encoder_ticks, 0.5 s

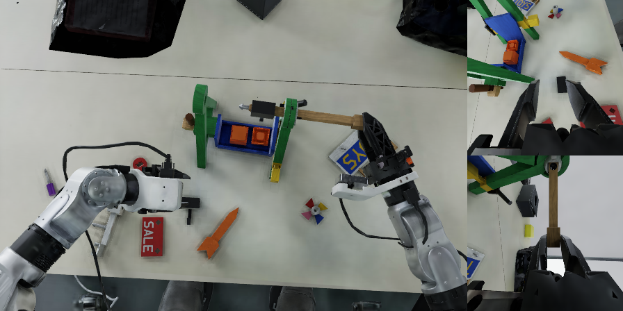R joints -20 -66 16 -13 -24 -3 1, 373 -161 192, 89 45 0, 0 0 100, 18. L joints -39 79 -43 -12 -32 5 -52, 257 115 74, 15 -68 -72, -98 0 -21, 39. Camera 145 19 834, 24 2 -97, 10 -100 0
1816,1300,2232,1896,1771,2016,2055,18,1608,2946,1561,1915,1681,2109,1455,39

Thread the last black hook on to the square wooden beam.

1816,1300,2232,1896,1771,2016,2055,0,1622,2919,1541,2005,1620,2119,1378,38
